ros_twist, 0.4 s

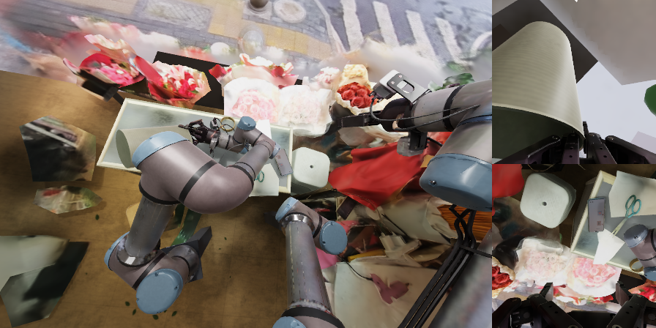R 369 -367 410, 46 -1 -89, 0 100 -1, 87. L 582 195 154, 39 89 23, 60 -44 67, 7. Camera 205 46 773, 24 -16 -96, -22 -97 11

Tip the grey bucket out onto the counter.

right_twist: {linear: {x: 0.000, y: 0.000, z: 0.000}, angular: {x: 0.00, y: 0.00, z: 0.00}}
right_gripper: {position: 0.088}
left_twist: {linear: {x: 0.006, y: 0.026, z: -0.001}, angular: {x: 0.02, y: 0.02, z: 0.01}}
left_gripper: {position: 0.000}
